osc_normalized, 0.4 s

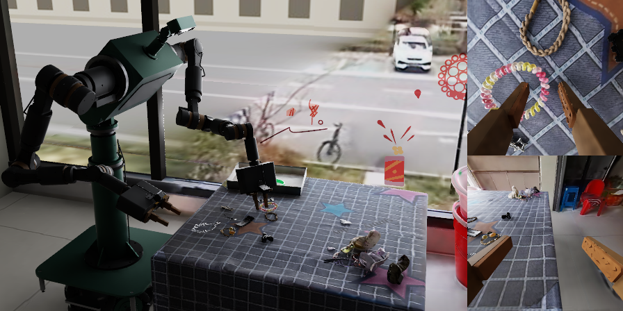R 350 -433 129, 93 -1 -37, -1 -100 1, 72. L 514 -42 19, 27 -22 -94, -65 -76 -1, 29. Camera 1005 -1675 832, -32 88 -34, 94 34 0

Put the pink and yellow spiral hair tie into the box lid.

[0.000, 0.000, 0.000, 0.000, 0.000, 0.000, -1.00, 0.001, -0.006, -0.032, 0.001, -0.005, 0.002, 0.90]
